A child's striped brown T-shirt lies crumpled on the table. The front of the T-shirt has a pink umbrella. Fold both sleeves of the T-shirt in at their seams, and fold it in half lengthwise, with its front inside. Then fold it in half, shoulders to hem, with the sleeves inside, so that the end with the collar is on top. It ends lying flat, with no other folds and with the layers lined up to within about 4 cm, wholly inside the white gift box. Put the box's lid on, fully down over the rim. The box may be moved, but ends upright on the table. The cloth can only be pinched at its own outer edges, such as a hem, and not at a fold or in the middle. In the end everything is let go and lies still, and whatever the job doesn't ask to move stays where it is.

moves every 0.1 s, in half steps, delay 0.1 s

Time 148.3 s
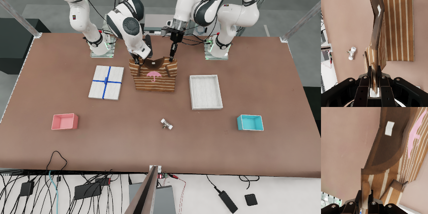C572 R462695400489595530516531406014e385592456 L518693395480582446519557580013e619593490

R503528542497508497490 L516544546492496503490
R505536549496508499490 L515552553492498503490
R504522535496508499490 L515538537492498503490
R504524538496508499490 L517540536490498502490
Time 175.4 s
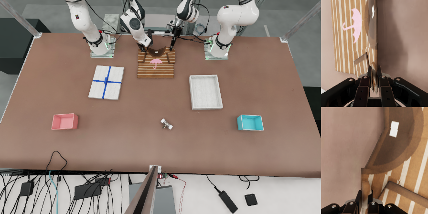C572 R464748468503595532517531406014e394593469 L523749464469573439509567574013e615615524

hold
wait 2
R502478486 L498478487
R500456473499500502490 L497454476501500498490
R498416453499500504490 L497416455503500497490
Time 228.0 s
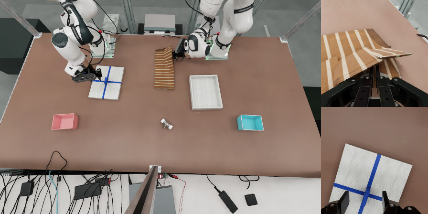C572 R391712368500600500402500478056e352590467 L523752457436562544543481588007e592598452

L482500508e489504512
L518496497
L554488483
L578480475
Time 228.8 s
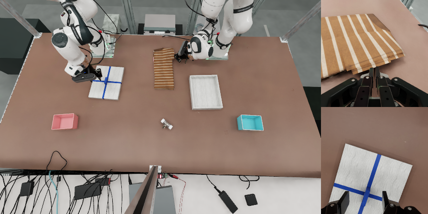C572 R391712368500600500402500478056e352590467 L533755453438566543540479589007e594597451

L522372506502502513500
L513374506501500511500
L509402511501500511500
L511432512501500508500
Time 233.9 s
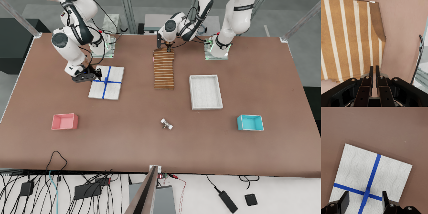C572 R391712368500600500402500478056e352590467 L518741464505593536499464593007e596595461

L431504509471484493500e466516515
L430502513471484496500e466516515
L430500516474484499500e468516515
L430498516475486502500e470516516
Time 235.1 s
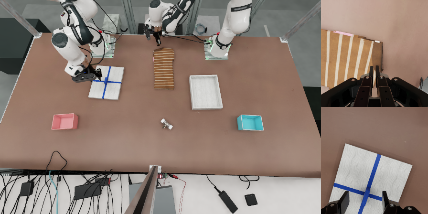C572 R391712368500600500402500478056e352590467 L496740469504600504476497597007e587600466

L466496515493496508500e489506509
L472496510495498506500e492506509
L479498509496500505500e495504506
L482498506
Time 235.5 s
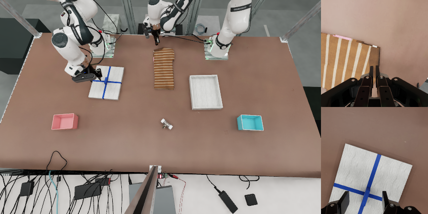C572 R391712368500600500402500478056e352590467 L493740471502600501473500596007e586600466

L485498505
L485496505
L485496505
L488496505
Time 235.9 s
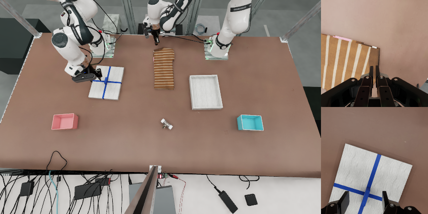C572 R391712368500600500402500478056e352590467 L492740471502600500473500596007e585601467

L492498503
L494500500
hold
L500502494
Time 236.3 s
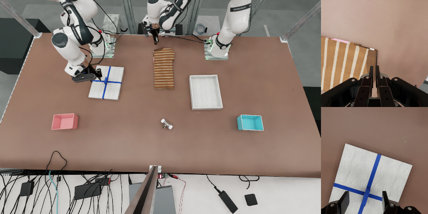C572 R391712368500600500402500478056e352590467 L491739472501600500474500597007e585601467

L501500496
hold
hold
hold
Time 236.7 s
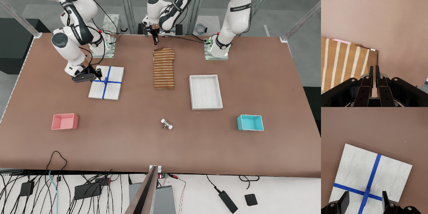C572 R391712368500600500402500478056e352590467 L491739472501600500474500596007e585601467

hold
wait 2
L501520498500500500534
L501540498500500500534
L501562498500500500533
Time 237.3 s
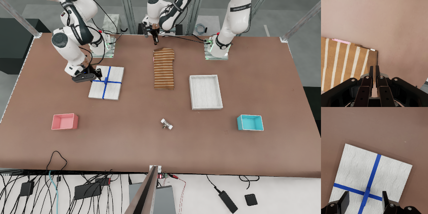C572 R391712368500600500402500478056e352590467 L491740472500600500474500596013e584601467

L503572500500500500522
L504570501500500500510
L503550500
L503538500
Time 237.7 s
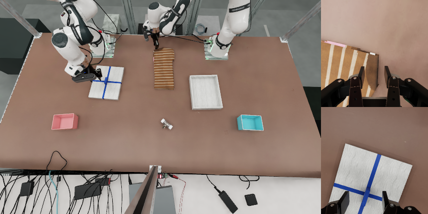C572 R391712368500600500402500478056e352590467 L491749472500600500474500596041e579605467

L500528500
L500524500
L500518500
L498518499
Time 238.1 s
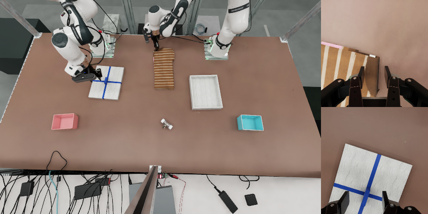C572 R391712368500600500402500478056e352590467 L491754472500600500474500596041e577607467

L497518500
L497516500
L497518500
L497520500
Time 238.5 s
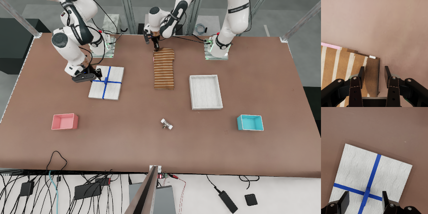C572 R391712368500600500402500478056e352590467 L492756472500600500474500596041e575608467

L497516500
L497512500
L497508500
L497506500
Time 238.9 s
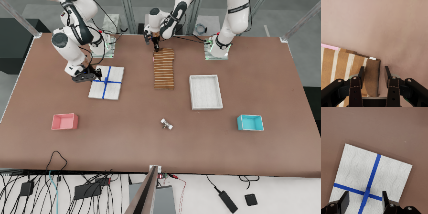C572 R391712368500600500402500478056e352590467 L492757472500600500474500596041e575609468

L497506500
L497506500
L497504500
L497504500
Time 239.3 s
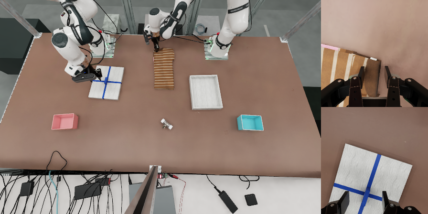C572 R391712368500600500402500478056e352590467 L491758472500600500474500596041e574609468

L498504499
L498504499
L498504499
L498504499
L498504499
L500504500
L500504500500500500460
L500504500500500500460
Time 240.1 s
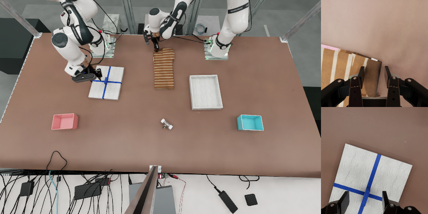C572 R391712368500600500402500478056e352590467 L491758472500600500474500596041e574609468

L500504500500500500460
L507508501501500498475
L513508501500500497488
L513506501500500497488
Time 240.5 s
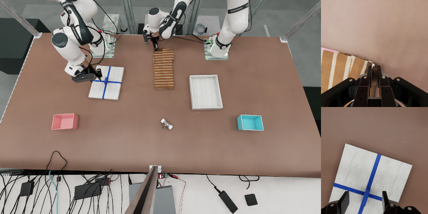C572 R391712368500600500402500478056e352590467 L490757472499600500474500596013e574609468

L513506501500500497488
L513506501
L513506501
L513506501
L513506501
L513506501
L513506501
L513506501
L513506501
L513506501
L513506501
L513506501
L513506501
L513506501
L513506501
L513506501
L513506501
L513506501
L514482493507502498490
L513460488514504499490
L514416475527508502490
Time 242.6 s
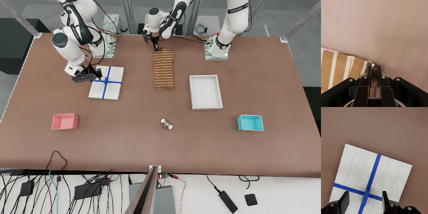C572 R391712368500600500402500478056e352590467 L489757472499600500474500597013e574609467

L516374461536512505490
L521336449539514507490
L523354464529510507490
L531346471527510508490
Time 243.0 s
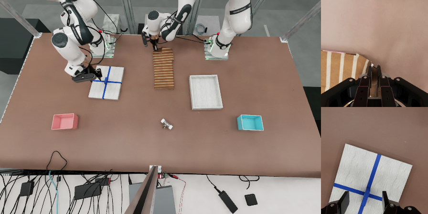C572 R391712368500600500402500478056e352590467 L488747464498599514478486596013e579605460

L539348476527512508490
L545340470532514509490
L548332454532514509490
L540366469523510507490
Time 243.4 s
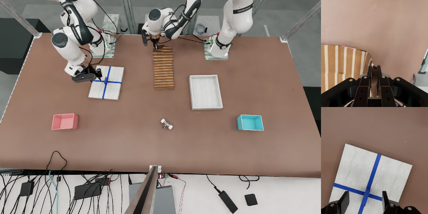C572 R391712368500600500402500478056e352590467 L491730457497596526482474595013e590599456

L537364466522510508490
L533362468523512510490
L534348458526514510490
L536334446528514511490
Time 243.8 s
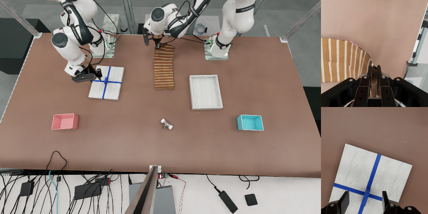C572 R391712368500600500402500478056e352590467 L495715448497594535486465593013e598594455

L529366467522510511490
L529364470522510511490
L535362475524510513490
L545346470526512512490
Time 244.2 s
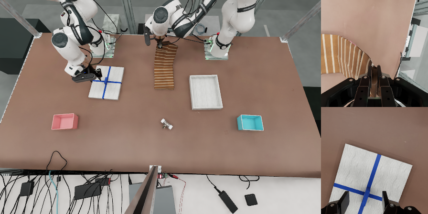C572 R391712368500600500402500478056e352590467 L499699438497590543489457590012e604593454

L557334465524512513490
L547366483518508513490
L552364489515508513490
L564364497514506512490
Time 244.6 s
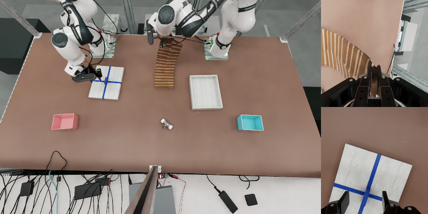C572 R391712368500600500402500478056e352590467 L505683429498587549492451587012e608592453

L579350495512506511490
L565376501511506512490
L574372501508506512490
L584370501508506512490
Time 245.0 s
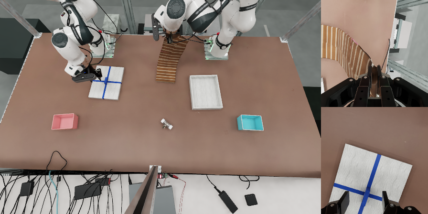C572 R391712368500600500402500478056e352590467 L513668424497585552492448585012e613590454

L598358497508508509490
L606348491508508509490
L582380497505508510490
L586386495502508510490
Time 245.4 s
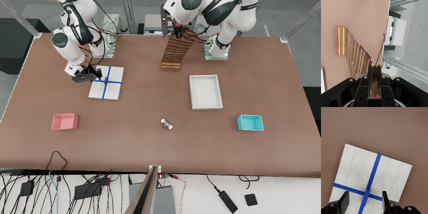C572 R391712368500600500402500478056e352590467 L525653420496583555492444583012e619589456

L595390495503510508490
L604398493502510507490
L608406488502510507490
L606416491501512508490
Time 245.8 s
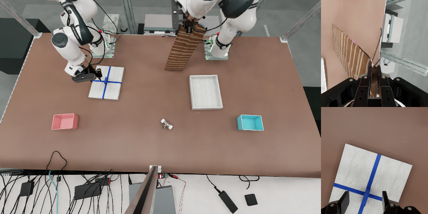C572 R391712368500600500402500478056e352590467 L536641415496582557492443582012e623589457

L581434504501512508490
L581446504501512508490
L588452502499514507490
L600454497500516506490
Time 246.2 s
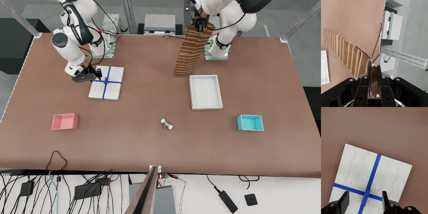C572 R391712368500600500402500478056e352590467 L546635411496582557493443582012e626588457

L584456504501514508490
L588460502501514508490
L594466502501514508490
L605468498501516508490
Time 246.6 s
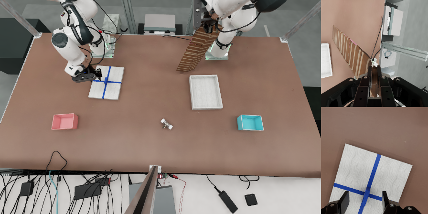C572 R391712368500600500402500478056e352590467 L557633406498582557494443582012e628588457

L584468507501514508490
L587468507501514508490
L590468507501514508490
L601470503501516508490
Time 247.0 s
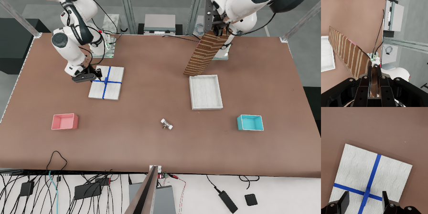C572 R391712368500600500402500478056e352590467 L568633402500582558496443582012e629588457

L583470508501514508490
L579470510499512510490
L572470512499512510490
L569470515501514508490
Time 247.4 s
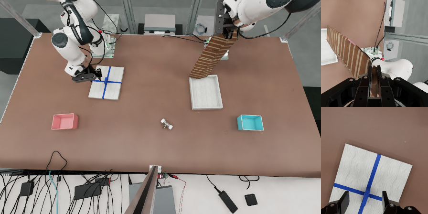C572 R391712368500600500402500478056e352590467 L579633398502582557498443582012e631588457

L563470515501514508490
L555470519501512508490
L545472521501512508490
L538472523502512510490
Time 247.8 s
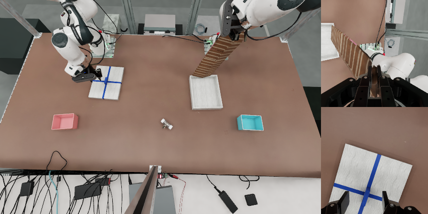C572 R391712368500600500402500478056e352590467 L586633395503582557499443582012e632588457

L537472524502512510490
L536472523501512508490
L536472523501510508490
L536472523501510508490
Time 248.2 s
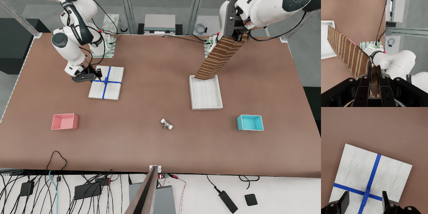C572 R391712368500600500402500478056e352590467 L589633394504582557500443582012e632588456

L533472523502510510490
L527472526502510510490
L523472528502510510490
L519472530501510508490
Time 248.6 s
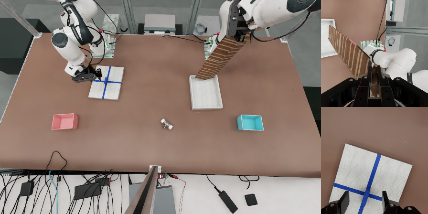C572 R391712368500600500402500478056e352590467 L591633393504582557500443582012e632588456

L518472529501510508490
L518474529501510508490
L516474530501510508490
L515476526501508508490
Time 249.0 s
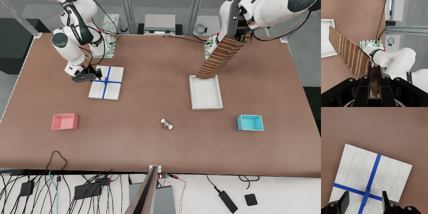C572 R391712368500600500402500478056e352590467 L592632394504582558502442582012e633588457

L511482520499506507490
L505492512
L499500507
L497508503
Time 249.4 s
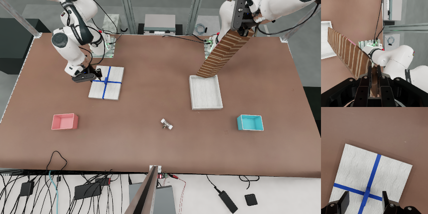C572 R391712368500600500402500478056e352590467 L594628397502582557506443582012e635588459

L496510502
L497510500
L497508497
L498504496
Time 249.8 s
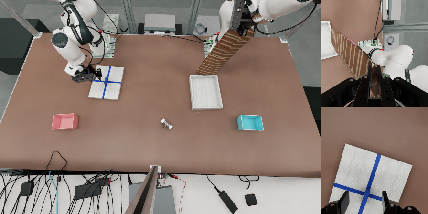C572 R391712368500600500402500478056e352590467 L594629398503582558507442581012e635588459

L498502493
L498500493
L497500495
L498500496
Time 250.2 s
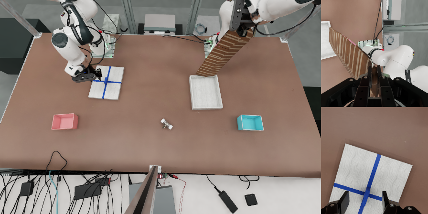C572 R391712368500600500402500478056e352590467 L594629397503582558507442581012e635588459

hold
hold
hold
hold
